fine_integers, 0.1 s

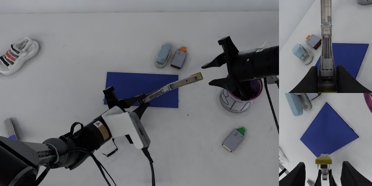R 401 -163 150, 26 59 -76, -72 -40 -56, 35. L 364 2 74, 66 -69 -30, -71 -44 -55, 18. Camera 1 8 868, 44 0 -90, -1 -100 0
40149,-16262,14966,-21759,11024,456,3520,36439,164,7356,18415,-15952,17886,1793

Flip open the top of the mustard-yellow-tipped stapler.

40104,-16154,15217,-21867,10882,368,3566,36707,106,7570,18372,-15933,17896,364
